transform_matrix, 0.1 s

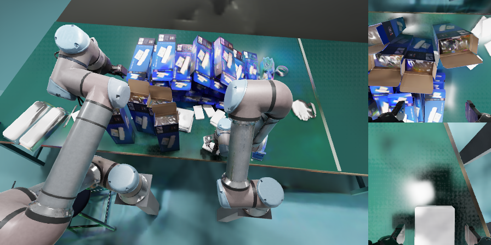R 342 -142 31, 0 0 -100, -93 36 0, 88. L 370 389 621, 46 4 -89, -1 100 4, 87. Camera -194 46 1226, 51 3 -86, 9 -100 2
right matrix: -0.357 -0.934 -0.003 0.342 -0.934 0.357 -0.001 -0.142 0.002 0.003 -1.000 0.031; gripper: 0.088
left matrix: -0.889 -0.010 0.458 0.370 0.008 0.999 0.036 0.389 -0.458 0.035 -0.888 0.621; gripper: 0.087

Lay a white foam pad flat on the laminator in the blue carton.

right matrix: -0.356 -0.934 -0.001 0.342 -0.934 0.356 -0.001 -0.141 0.001 0.001 -1.000 0.024
left matrix: -0.890 -0.010 0.457 0.370 0.007 0.999 0.036 0.403 -0.457 0.035 -0.889 0.640
